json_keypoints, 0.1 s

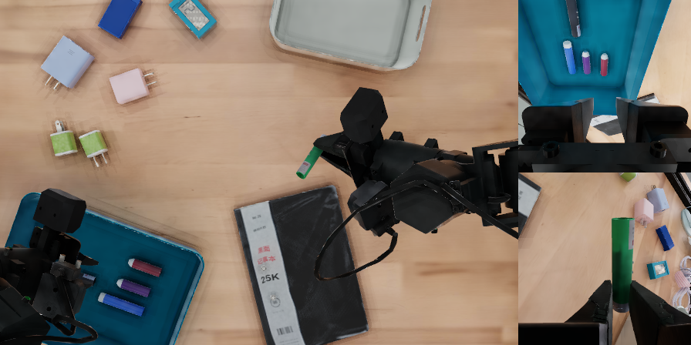R 2 -90 123, 21 76 -62, 69 34 64, 12. L -145 200 132, -16 -46 -87, 94 -33 0, 23. Camera 4 -3 858, -4 -1 -100, -1 -100 1
{"right": {"points": [-22.9, -180.8, 197.5, -9.0, -95.5, 112.8, 12.8, -84.7, 133.0]}, "left": {"points": [-124.7, 254.9, 237.0, -124.2, 192.8, 132.2, -164.8, 207.0, 132.4]}}

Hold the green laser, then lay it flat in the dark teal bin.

{"right": {"points": [-33.9, -163.2, 191.5, -19.8, -65.4, 122.7, -4.5, -61.1, 134.8]}, "left": {"points": [-109.1, 261.5, 238.0, -110.5, 183.0, 144.7, -152.3, 196.2, 144.5]}}
